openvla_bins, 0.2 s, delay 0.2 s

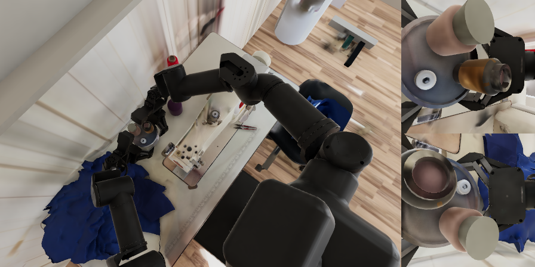R -223 -12 941, -31 69 65, -85 -51 13, 106. L -247 31 933, 35 -45 82, 88 47 -12, 104. Camera 951, 0 -26 -97

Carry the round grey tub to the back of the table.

134 116 121 128 128 128 255 122 135 116 128 129 128 255
